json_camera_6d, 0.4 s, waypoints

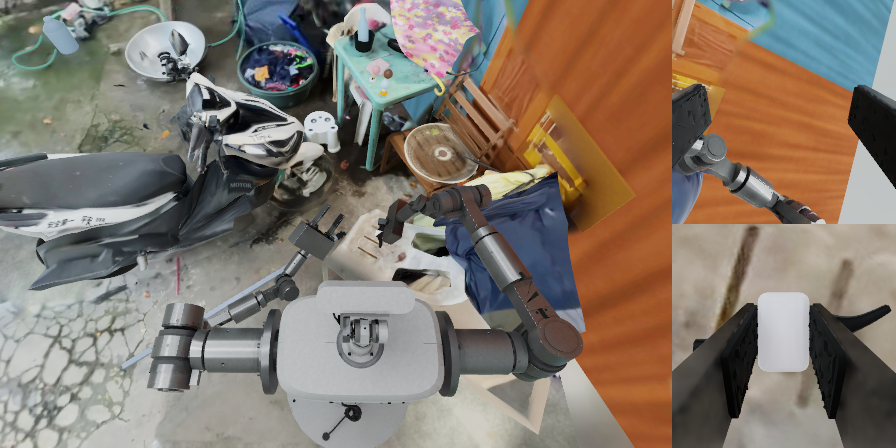R 191 39 1521, -34 37 87, 25 -85 46, 25. L -8 -42 1282, 60 -80 -3, -59 -42 -69, 77. Camera 1843, -1 -47 -88
{"right": {"position": [0.191, 0.039, 1.521], "rotation": [-0.909, -0.367, -0.196, 0.246, -0.854, 0.458], "gripper": 0.025}, "left": {"position": [-0.008, -0.042, 1.282], "rotation": [-0.544, -0.430, 0.721, -0.589, -0.416, -0.693], "gripper": 0.077}}

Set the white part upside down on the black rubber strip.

{"right": {"position": [0.191, 0.042, 1.524], "rotation": [-0.908, -0.367, -0.202, 0.239, -0.850, 0.469], "gripper": 0.000}, "left": {"position": [-0.008, -0.042, 1.283], "rotation": [-0.541, -0.438, 0.718, -0.588, -0.413, -0.695], "gripper": 0.076}}
